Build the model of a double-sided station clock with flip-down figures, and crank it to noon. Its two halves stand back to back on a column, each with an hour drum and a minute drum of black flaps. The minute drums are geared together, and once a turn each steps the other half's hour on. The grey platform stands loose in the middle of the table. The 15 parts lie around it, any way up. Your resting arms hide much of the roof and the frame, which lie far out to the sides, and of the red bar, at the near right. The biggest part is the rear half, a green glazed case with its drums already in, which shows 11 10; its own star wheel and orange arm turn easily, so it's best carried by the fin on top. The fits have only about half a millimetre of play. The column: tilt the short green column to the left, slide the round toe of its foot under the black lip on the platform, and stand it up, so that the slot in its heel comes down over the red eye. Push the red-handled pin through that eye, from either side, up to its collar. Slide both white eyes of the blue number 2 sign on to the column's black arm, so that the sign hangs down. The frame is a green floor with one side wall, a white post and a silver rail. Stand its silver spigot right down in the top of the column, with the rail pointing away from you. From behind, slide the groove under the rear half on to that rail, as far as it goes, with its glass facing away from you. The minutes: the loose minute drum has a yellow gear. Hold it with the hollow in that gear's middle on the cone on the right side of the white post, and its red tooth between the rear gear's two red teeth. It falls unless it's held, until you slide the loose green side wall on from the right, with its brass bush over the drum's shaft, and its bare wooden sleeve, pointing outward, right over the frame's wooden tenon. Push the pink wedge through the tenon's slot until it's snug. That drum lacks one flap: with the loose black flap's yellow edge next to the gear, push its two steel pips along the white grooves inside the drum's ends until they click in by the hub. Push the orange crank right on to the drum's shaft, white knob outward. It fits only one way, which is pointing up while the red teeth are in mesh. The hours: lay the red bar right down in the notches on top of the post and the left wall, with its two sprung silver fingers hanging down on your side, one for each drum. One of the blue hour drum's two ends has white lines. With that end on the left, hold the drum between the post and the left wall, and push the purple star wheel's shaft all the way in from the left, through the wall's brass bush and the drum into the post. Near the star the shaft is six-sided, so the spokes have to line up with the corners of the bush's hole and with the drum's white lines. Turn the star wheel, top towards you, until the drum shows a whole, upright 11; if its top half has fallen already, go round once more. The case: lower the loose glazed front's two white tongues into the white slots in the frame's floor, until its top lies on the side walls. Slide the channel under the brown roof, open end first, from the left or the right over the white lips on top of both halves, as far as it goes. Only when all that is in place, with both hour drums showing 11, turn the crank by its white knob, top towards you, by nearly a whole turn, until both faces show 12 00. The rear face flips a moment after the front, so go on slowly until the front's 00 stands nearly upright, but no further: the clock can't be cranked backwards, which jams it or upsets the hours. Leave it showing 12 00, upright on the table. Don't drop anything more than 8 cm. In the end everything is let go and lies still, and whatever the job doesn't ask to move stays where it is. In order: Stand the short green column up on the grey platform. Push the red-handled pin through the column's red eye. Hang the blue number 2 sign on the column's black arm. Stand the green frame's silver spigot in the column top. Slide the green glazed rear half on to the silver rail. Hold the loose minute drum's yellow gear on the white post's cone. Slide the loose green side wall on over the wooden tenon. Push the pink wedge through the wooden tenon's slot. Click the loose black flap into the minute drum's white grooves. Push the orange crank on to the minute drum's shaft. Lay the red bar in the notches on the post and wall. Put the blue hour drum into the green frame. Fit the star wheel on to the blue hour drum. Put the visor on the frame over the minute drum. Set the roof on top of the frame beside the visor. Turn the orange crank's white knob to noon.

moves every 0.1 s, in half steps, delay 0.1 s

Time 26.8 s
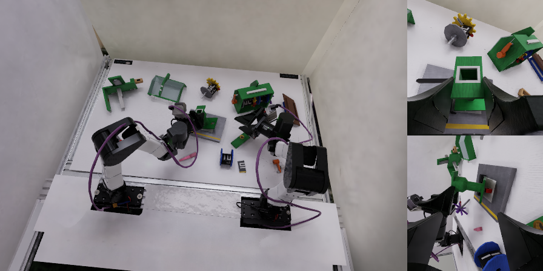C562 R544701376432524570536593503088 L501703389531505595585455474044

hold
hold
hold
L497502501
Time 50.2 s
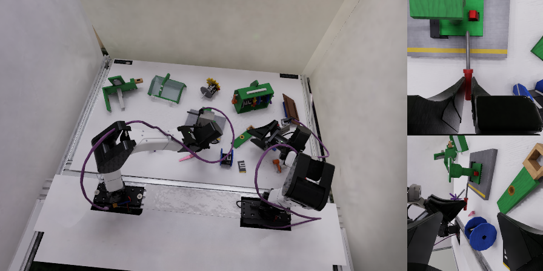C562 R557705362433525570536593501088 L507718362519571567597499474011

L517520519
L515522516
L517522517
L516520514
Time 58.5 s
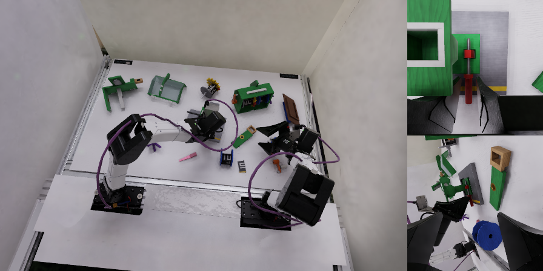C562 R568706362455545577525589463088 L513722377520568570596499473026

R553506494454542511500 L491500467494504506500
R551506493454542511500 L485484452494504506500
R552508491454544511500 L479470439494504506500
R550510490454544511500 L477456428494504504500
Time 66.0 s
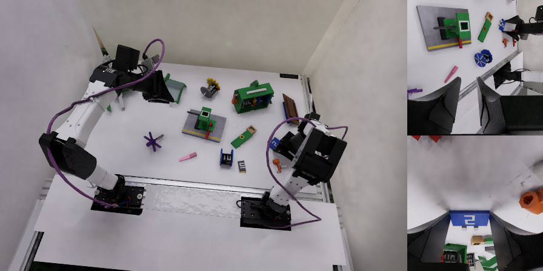C562 R597731358493600505432499426061 L475665377571564531571436471027

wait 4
R498472499 L492494497
R496444499 L488488493
R473428505508490501490 L488488493
R452414517516482502490 L488488493
R444418525520478503490 L489486496
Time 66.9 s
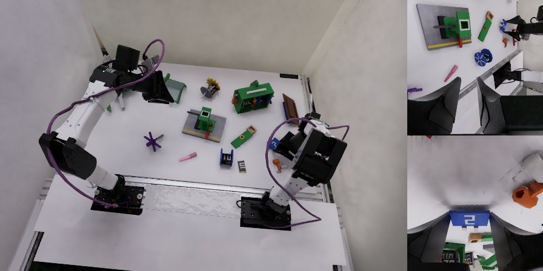C562 R595728357492600504433498426061 L475665376570564531571436472027

R429428526521472506490 L490486498
R421438525522470510490 L490484498
R418440526524468511490 L490484498
R412438526526466511490 L492484497
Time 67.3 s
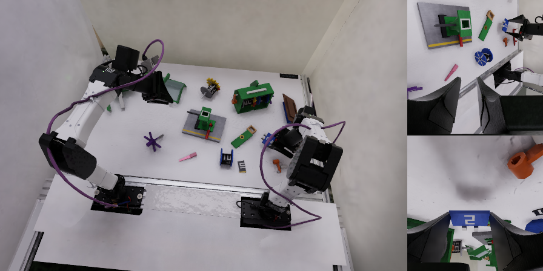C562 R586720360491599510442503418061 L474665376570565531572436473027

R409440522526466511490 L497484497
R412446519523468513490 L501488496
R410446519525466513490 L503494497
R408446518525466513490
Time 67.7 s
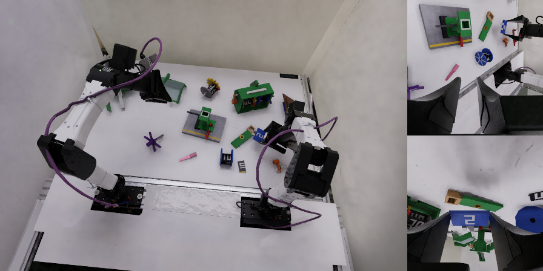C562 R573714363486597517455509411061 L473663376570564532571436471027

R412448519525468513490
R409444522528466512490
R410442527529466513490
R415442529531468513490
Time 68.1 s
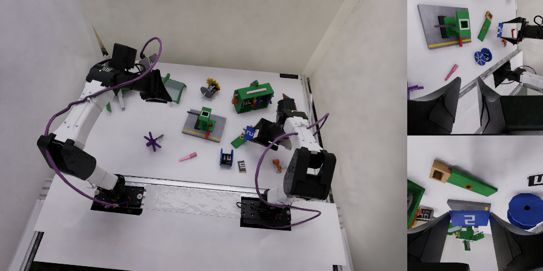C562 R561710363479596521468513406061 L473663376571564531571436471027

R412436532533466514490
R411430536535466515490
R412428536535466515490
R409420541537464515490
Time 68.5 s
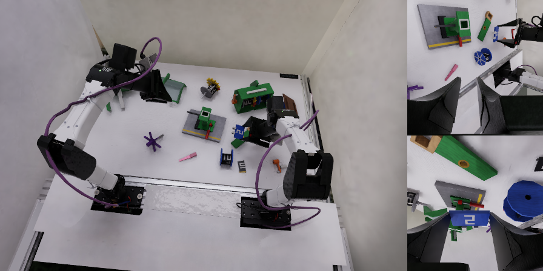C562 R549707364472593523481518404061 L473663376571564531571436471027

R407414545540464514490
R410416544540466514490
R407420541539464516490
R405424540536464517490
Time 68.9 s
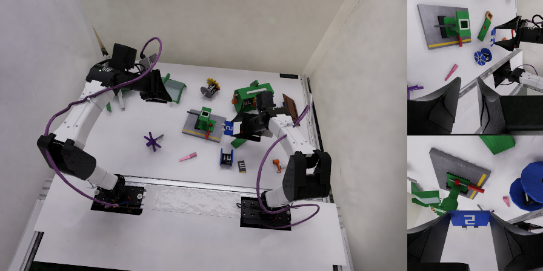C562 R537701367465589528494528404061 L473663376571564531571436471027

R409426540534466517490
R402426541534464517490
R401426539534462517490
R405426538534464517490
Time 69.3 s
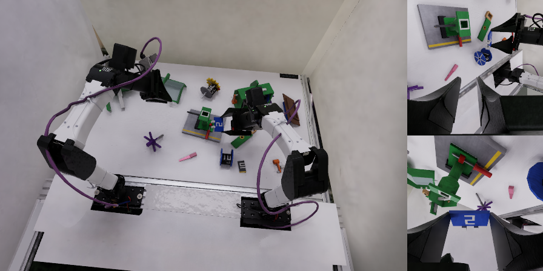C562 R525696370458585531506536407061 L473663376571564531571436471027

R402424537534462519490
R400422534536462519490
R403424533534462519490
R400422530536462519490
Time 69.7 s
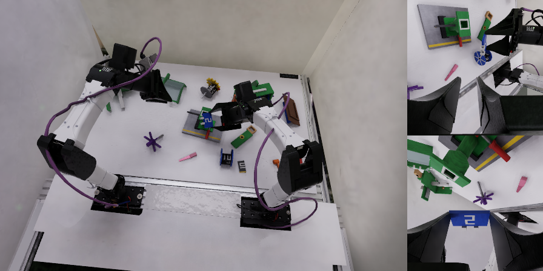C562 R513691373450581531518545412061 L473663376571564531571436471027

R403422529536462519490
R407422528534464519490
R428432523530470517490
R437436522526474516490
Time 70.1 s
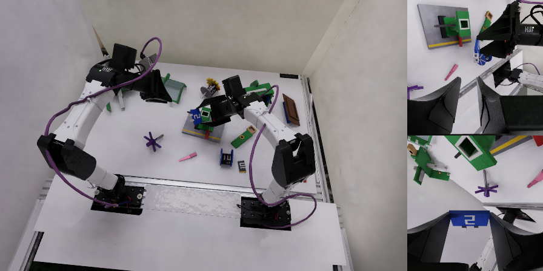C562 R501687375443576530528553420061 L473663376571564531571436471027

R445440518524476515490
R443438518524476515490
R446440515524476515490
R453444513522478514490
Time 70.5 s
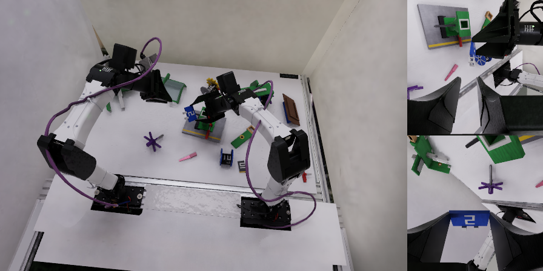C562 R495684377439574529533557424061 L473663376571564531571436471027

R457446512522480514490
R459446513521480514490
R458446510521482514490
R457446512521482514490
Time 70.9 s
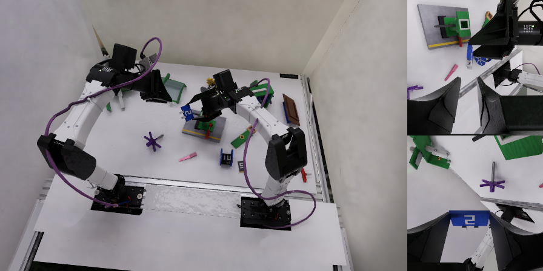C562 R492683378437572528535559428061 L473663376571564531571436471027

R463448508519482513490
R469452508519484513490
R474454508517486512490
R477456505515488512490
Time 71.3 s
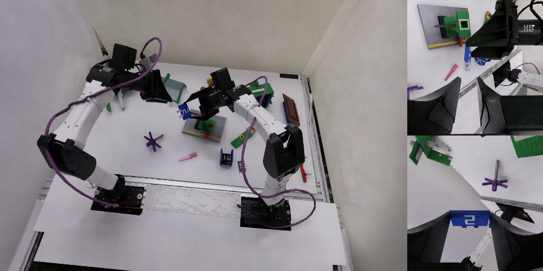C562 R490682378436571528537561430061 L473663376571564531571436471027

R477456505514488514490
R477456505514488514490
R479460505513490511490
R485470505512494509490
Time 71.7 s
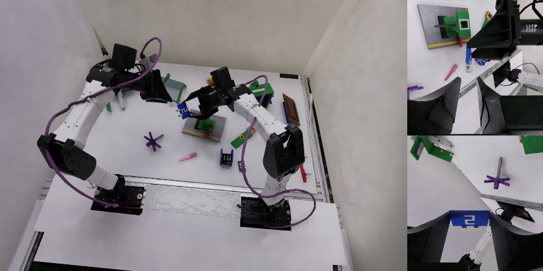C562 R489679378433569528537564433061 L473663376571564531571436471027

R492484504507496505490
R497498503
R502502501
hold
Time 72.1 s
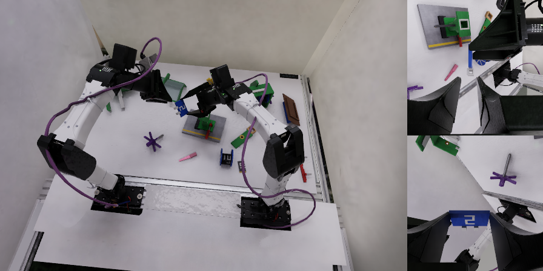C562 R487676379430565529537568437061 L474663376571564531571436471027

R502504501
R502502501
R502504501
R502502501
R502502501
R502502501
hold
hold
hold
R502504501
R502502501
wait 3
L508506503
L515510505502500501500
L523516508
L522518514
L522520521
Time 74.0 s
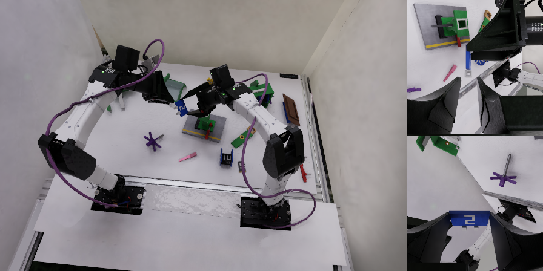C562 R487676379430565529537568437061 L476664375571563530570435470027

L519522524
L520522522
L517520519
L514516520
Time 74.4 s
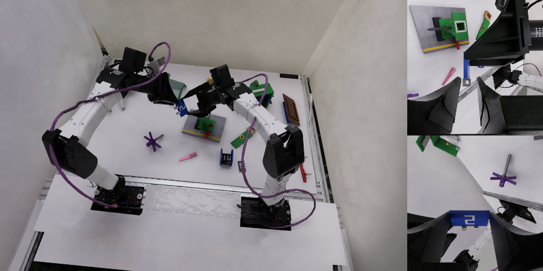C562 R487676379430565529537568437061 L480667376572563529570435470027

L512514519
L510514519
L511514517
L507512515
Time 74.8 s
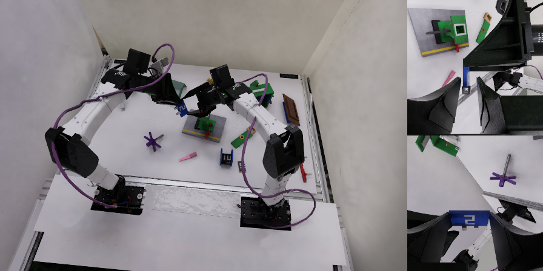C562 R487676379430566529537568436061 L482669378572563530570435470027

L503510514
L500508513
L498506510
L498504510
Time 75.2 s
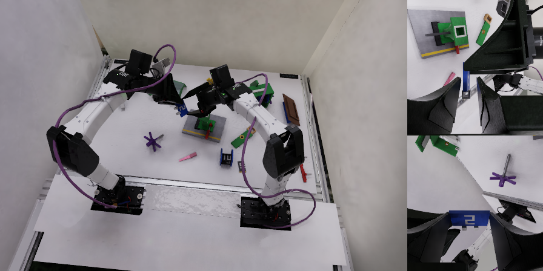C562 R487676379430566529537568436061 L483670378572563530570435470027

L499504508
L499504508
L498502506
hold
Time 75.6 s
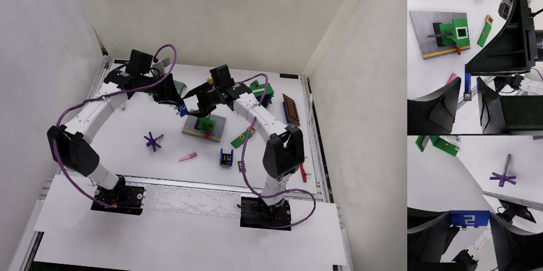C562 R487676379430566529537568436061 L483671379571564531571436471027

hold
hold
hold
L500498500501500498472
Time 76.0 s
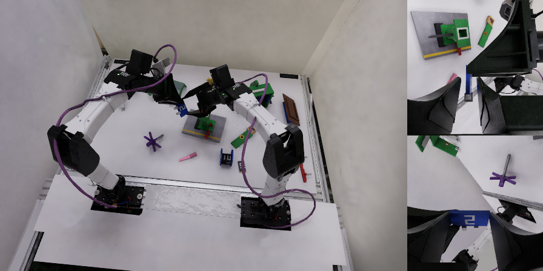C562 R487676379430566529537568436061 L483671379570564532571436471027

L500498500501500498472
L500498500500500500483
L501498498500500500495
L500498500500500500495
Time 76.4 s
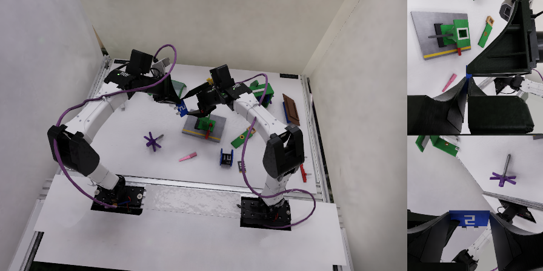C562 R487676379430566529537568436061 L483671380570564532571436471005

L500498500500500500495
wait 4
R500500500500500500518
R500500500500500500518
R500500500500500500517
hold
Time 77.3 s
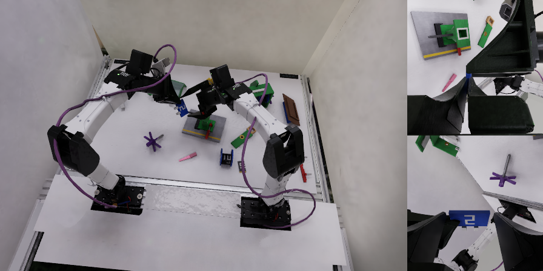C562 R487676379430566529537568436077 L483671380570564532571436471005

R515486495 L501496498
R530474487
R543460481
R552444474
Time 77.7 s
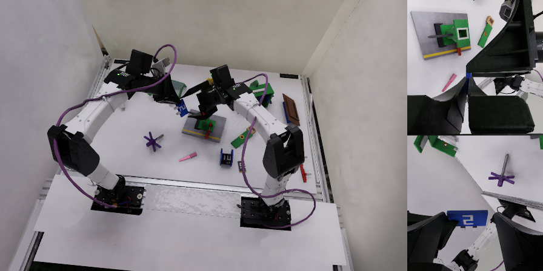C562 R488677378431567528538566435078 L483671380570564532571436471006

R539440474506496502500
R522442474509494505500
R508460484518484496500 L496514505489492500495
R504478495524478485500 L491530512476482502495
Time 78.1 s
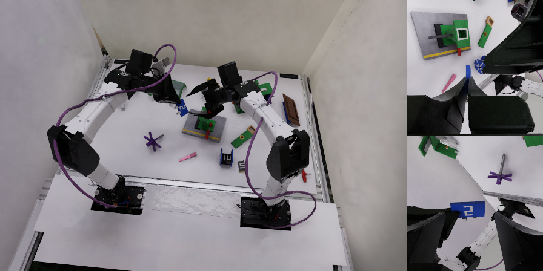C562 R493673378433568529537565433078 L483670380570564532571436471006

R503486503532472475500 L488546517465472502495
R503502514537472469500 L482558521458466504495
R507526517534472463500 L477558523454462505495
R505534515532470458500 L475558523454460505495
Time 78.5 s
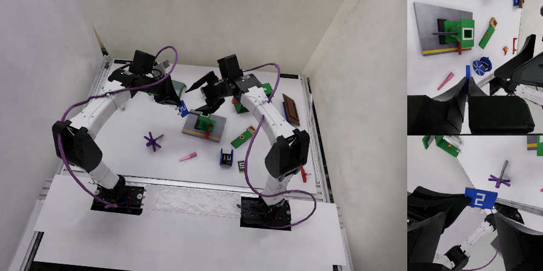C562 R494668380435568533547571447078 L483676382567568530574434487006

R505530515534470459500 L475558521452460504495
R507522517536470460500 L475556521454460505495
R509522516538470460500 L475552521454460505495
R508522518538472459500 L475552521454458505495
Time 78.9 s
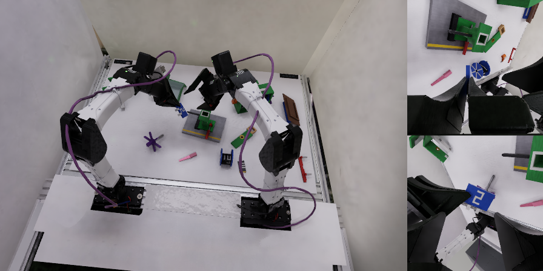C562 R493671384442573536564568465078 L480684385560576525575436514006

R508522520538472459500 L476552519454458505495
R507522522536472458500 L477554517452458504495
R508520524536470458500 L477554517452460504495
R509520527538472459500 L475554516452460504495
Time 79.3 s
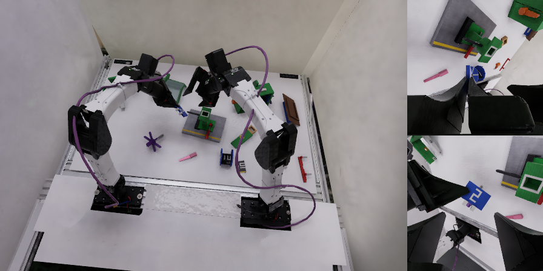C562 R493673387449576541578561485078 L478692388554582520572443539006

R510520525538472459500 L475554516452460504495
R510518525538472459500 L474554514451460506495
R507510522530478468500 L476552513451460506495
R505502521522486480500 L475554510451460506495
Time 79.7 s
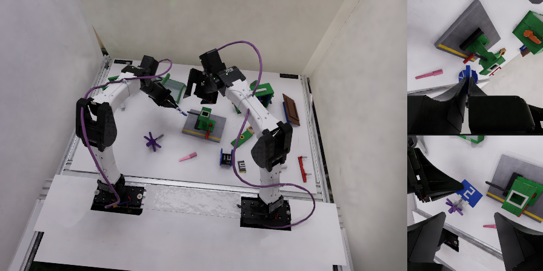C562 R494677389457577546588548503078 L476699392550586512564454561006

R503498516515492488500 L474554508449458505495
R502494513511494493500 L474554508449458505495
R498494510510496495500 L474554508447458504495
R499496508508496495500 L476552508447460504495
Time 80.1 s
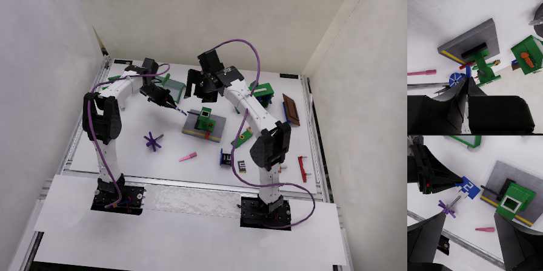C562 R495677390459577548590543508078 L474707396547588503553469579006

R500498506508496496500 L477550505447462504495
R496498505505498498500 L479544499452464504495
R496498505 L482534491457470501495
R497498503 L495520485466476500495
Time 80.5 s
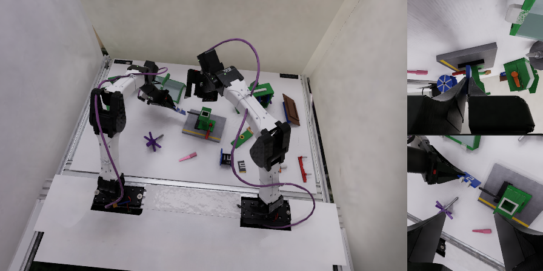C562 R495677391460577549591540511078 L472715399544589494539486591006

R497498503 L504510482473482499495
L511504481478488496495
L516504478480490497495
L521506476481492495495
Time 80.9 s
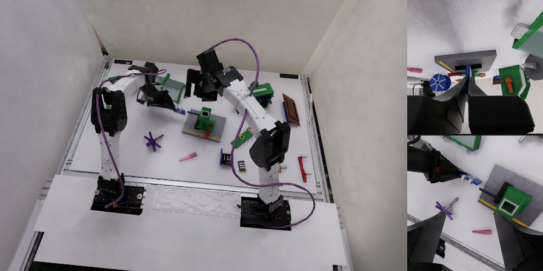C562 R495677391460577550591540511078 L471716400544590492532492594006

L525508473480494497495
L518508474482494496495
L511508476482496496495
L505506481484496496495
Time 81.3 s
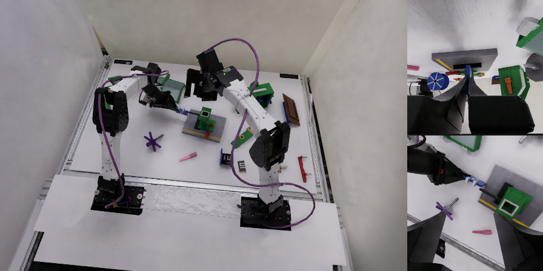C562 R494677391460577550591540511078 L474716399544589491531495595006

L503506480486496497495
L503506480486496497495
L503506480486498497495
L500506481486498497495
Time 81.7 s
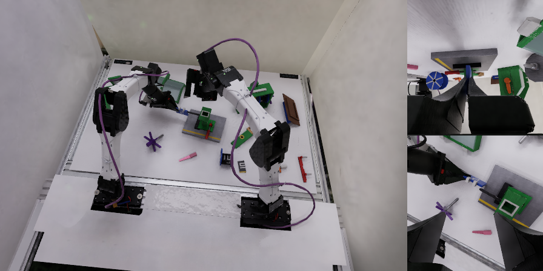C562 R494677391460577550591540511078 L475716399545589490530495595006

L500508483488498498495
L498506487492500499495
L497504490
L496504492
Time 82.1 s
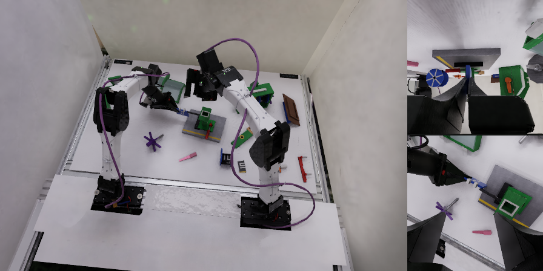C562 R494677391460577550591540511078 L475717398546588487529499596006

L498504495
hold
hold
hold
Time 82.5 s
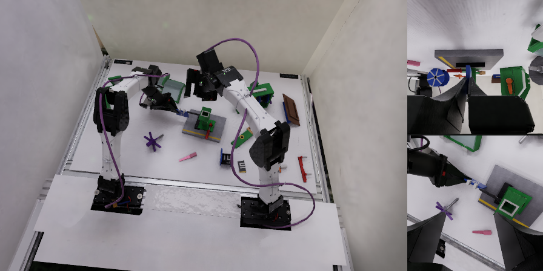C562 R494677391460577550591540511078 L475717397546588486529500596006

L502500501
L504500499500498500495
L505500498
L508500496499498497495
L511496498
L515492499
L515492499
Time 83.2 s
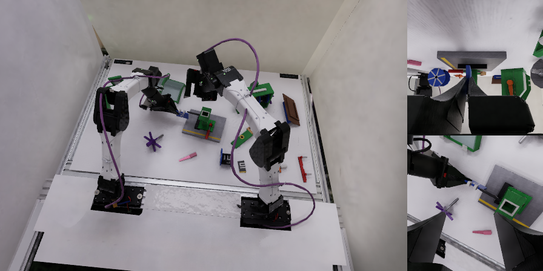C562 R494677391460577550591540511078 L475718395546587484529503596006

L513492500
L509492503
L509490505
L508490507
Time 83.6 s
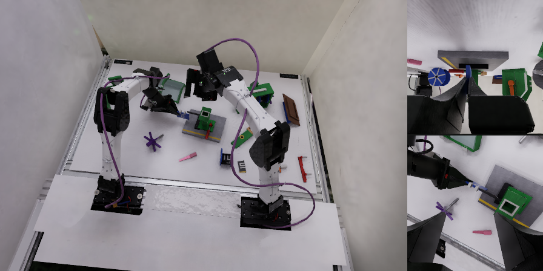C562 R494677391460577550591540511078 L476719395546587483529504596006

L506490506
L505490504
L503490503
L503490503
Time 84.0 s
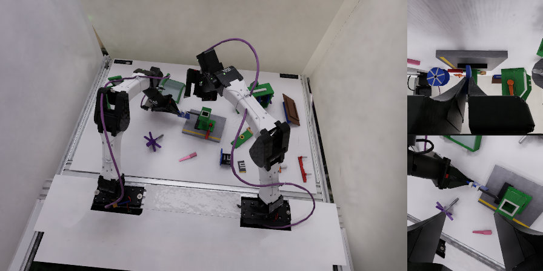C562 R494677391460577550591540511078 L476718395546587484528503596006

L501492503
L499492502
L499492502
L499492502
L499492502
L500494500
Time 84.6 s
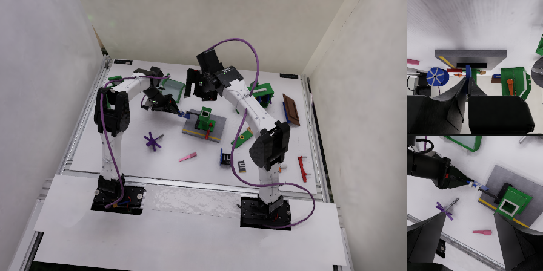C562 R494677391460577550591540511078 L477718395547587484528502596006

hold
hold
hold
hold
